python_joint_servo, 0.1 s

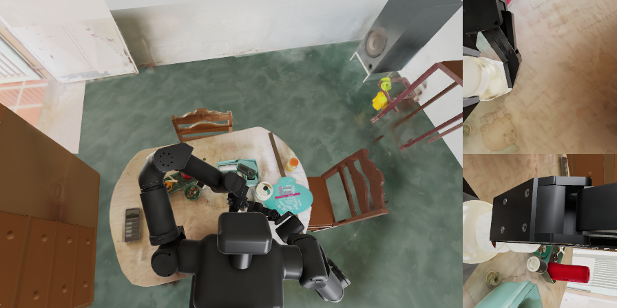R joints 22 -34 25 -125 -3 10 41, 234 9 41, 19 92 -34, 98 -20 0, 55. L joints 61 163 54 -130 0 -3 -54, 229 4 122, -2 -1 -100, 32 95 -2, 40. Camera 17 40 1204, 41 1 -91, 5 -100 2
right.servo_j([0.380, -0.590, 0.429, -2.183, -0.059, 0.181, 0.718])
right.gripper.move(0.055)
left.servo_j([1.072, 2.842, 0.946, -2.276, 0.005, -0.060, -0.947])
left.gripper.move(0.040)

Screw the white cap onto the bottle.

right.gripper.move(0.015)
left.servo_j([1.060, 2.859, 0.936, -2.260, 0.013, -0.059, -0.946])
left.gripper.move(0.000)
